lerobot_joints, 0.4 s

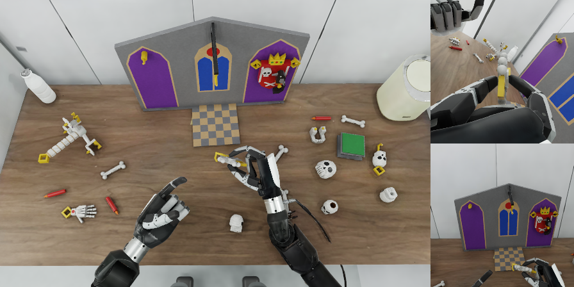R joints -6 -16 34 -2 -5 -9 -25, 421 -41 128, 26 97 -4, 81 -19 55, 14, tips -7 140 175, -5 174 171, -12 129 110, -34 125 105, -51 127 109. L joints 13 20 -15 -41 -76 24 14, 303 83 222, 15 -48 86, 96 -14 -24, 69, tips 58 110 171, 54 201 164, 41 131 105, 62 128 97, 78 128 96. Camera 149 0 849, 41 0 -91, -1 -100 0
{"right_j1.pos": -6.4, "right_j2.pos": -15.9, "right_j3.pos": 34.0, "right_j4.pos": -1.7, "right_j5.pos": -5.0, "right_j6.pos": -9.5, "right_j7.pos": -24.6, "right_grip.pos": 14, "right_thumb_x.pos": -6.6, "right_thumb_y.pos": 140.2, "right_thumb_z.pos": 175.1, "right_index_x.pos": -4.9, "right_index_y.pos": 174.4, "right_index_z.pos": 171.0, "right_middle_x.pos": -12.3, "right_middle_y.pos": 129.0, "right_middle_z.pos": 110.4, "right_ring_x.pos": -34.1, "right_ring_y.pos": 125.3, "right_ring_z.pos": 105.0, "right_little_x.pos": -50.8, "right_little_y.pos": 127.0, "right_little_z.pos": 108.9, "left_j1.pos": 12.7, "left_j2.pos": 20.3, "left_j3.pos": -15.2, "left_j4.pos": -40.5, "left_j5.pos": -76.2, "left_j6.pos": 23.6, "left_j7.pos": 14.4, "left_grip.pos": 68, "left_thumb_x.pos": 57.6, "left_thumb_y.pos": 109.5, "left_thumb_z.pos": 171.3, "left_index_x.pos": 53.5, "left_index_y.pos": 200.8, "left_index_z.pos": 163.5, "left_middle_x.pos": 40.5, "left_middle_y.pos": 131.3, "left_middle_z.pos": 105.0, "left_ring_x.pos": 62.1, "left_ring_y.pos": 128.0, "left_ring_z.pos": 97.0, "left_little_x.pos": 77.9, "left_little_y.pos": 128.1, "left_little_z.pos": 95.8}

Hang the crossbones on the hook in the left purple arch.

{"right_j1.pos": -6.8, "right_j2.pos": -16.1, "right_j3.pos": 34.6, "right_j4.pos": -1.9, "right_j5.pos": -5.0, "right_j6.pos": -9.3, "right_j7.pos": -24.4, "right_grip.pos": 0, "right_thumb_x.pos": -6.6, "right_thumb_y.pos": 139.9, "right_thumb_z.pos": 175.2, "right_index_x.pos": -4.9, "right_index_y.pos": 174.6, "right_index_z.pos": 171.1, "right_middle_x.pos": -12.3, "right_middle_y.pos": 129.0, "right_middle_z.pos": 110.3, "right_ring_x.pos": -34.1, "right_ring_y.pos": 125.3, "right_ring_z.pos": 105.0, "right_little_x.pos": -50.8, "right_little_y.pos": 127.0, "right_little_z.pos": 108.9, "left_j1.pos": 8.5, "left_j2.pos": 19.8, "left_j3.pos": -21.7, "left_j4.pos": -34.8, "left_j5.pos": -84.9, "left_j6.pos": 18.7, "left_j7.pos": 24.3, "left_grip.pos": 75, "left_thumb_x.pos": 57.6, "left_thumb_y.pos": 109.6, "left_thumb_z.pos": 171.3, "left_index_x.pos": 53.3, "left_index_y.pos": 199.9, "left_index_z.pos": 163.6, "left_middle_x.pos": 40.5, "left_middle_y.pos": 131.3, "left_middle_z.pos": 105.0, "left_ring_x.pos": 62.1, "left_ring_y.pos": 128.0, "left_ring_z.pos": 97.0, "left_little_x.pos": 77.9, "left_little_y.pos": 128.1, "left_little_z.pos": 95.8}
